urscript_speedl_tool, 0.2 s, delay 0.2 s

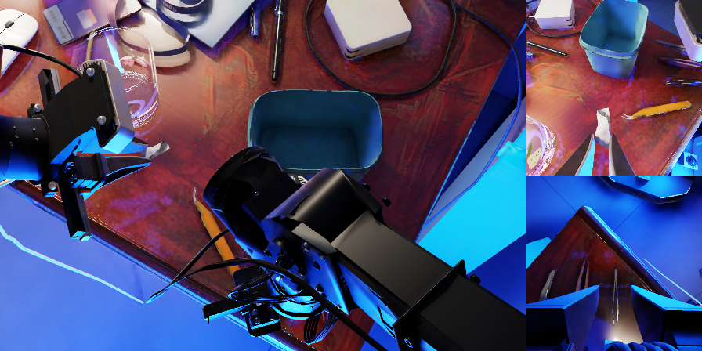R 53 650 120, 0 100 0, -96 1 -28, 31. L -100 613 256, 78 58 22, 28 -1 -96, 12. Camera 689, 4 93 36, 100 -4 0

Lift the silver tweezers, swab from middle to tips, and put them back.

speedl(in_tool([0.003, 0.004, 0.062, 0.00, 0.00, 0.00]), a=5) # right
rq_move(186) # right
speedl(in_tool([0.000, 0.000, 0.000, 0.00, 0.00, 0.00]), a=5) # left
rq_move(233) # left
